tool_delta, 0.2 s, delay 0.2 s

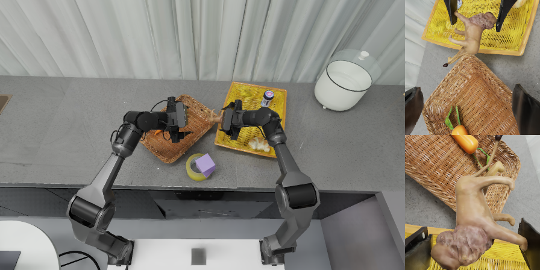R 96 713 524, -60 66 46, 15 -47 87, 73. L -49 639 468, 61 62 49, 6 57 -82, 82. Camera 874, 1 84 53, 100 -1 0

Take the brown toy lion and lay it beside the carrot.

R545485503506511473459 L500506511496502497501
